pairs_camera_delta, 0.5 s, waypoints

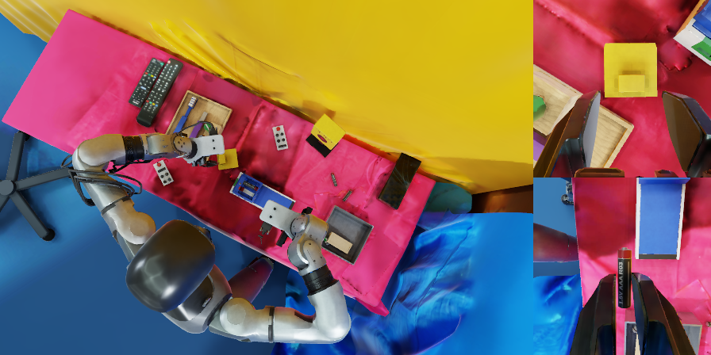R 44 118 960, -30 5 95, 48 -86 19, 9. L -146 -63 1084, 49 8 87, 11 98 -16, 44. Camera 1131, 0 -14 -99

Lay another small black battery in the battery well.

R: position x=-77 y=-64 z=+81 rotation rx=-2.1 ry=+1.1 rz=+0.0 grip=-9 | L: position x=+0 y=+0 z=+0 grip=+1
